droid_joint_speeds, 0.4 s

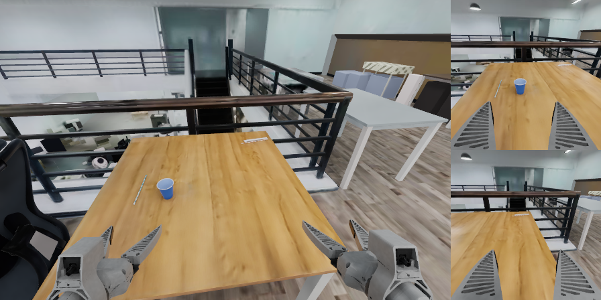R joints -128 4 8 -164 4 -18 6, 348 -260 217, 93 0 -36, 0 -100 1, 118. L joints 128 -3 -8 -163 -5 17 -5, 346 261 210, 93 1 -37, 0 -100 -1, 119. Base. Camera 50 24 656, 84 -1 -54, -2 -100 0

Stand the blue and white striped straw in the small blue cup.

[0.00, 0.00, 0.00, 0.00, 0.00, 0.00, 0.00, 0.01, 0.00, 0.00, 0.00, 0.00, 0.00, 0.00, 0.00, 0.01, 0.048, 0.013, -0.095]
